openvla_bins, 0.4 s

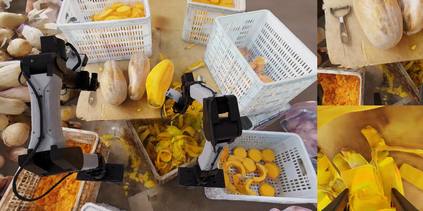R 100 16 928, -28 37 89, 49 -74 46, 43. L -293 -83 675, 3 8 100, 100 5 -3, 98. Camera 1214, 1 -51 -86

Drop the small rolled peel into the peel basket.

127 127 128 129 127 129 79 128 128 128 128 128 128 255
